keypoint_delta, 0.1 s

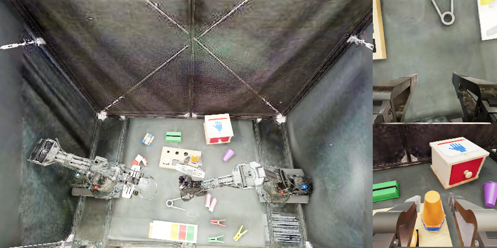R 34 1095 340, 27 43 86, 95 0 -30, 42. L -238 1089 189, 33 94 -7, -24 1 -97, 53. Camera 1239, -1 90 44, 100 1 0

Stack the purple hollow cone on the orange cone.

R524446510507515492511519479 L500500500500500500500500500
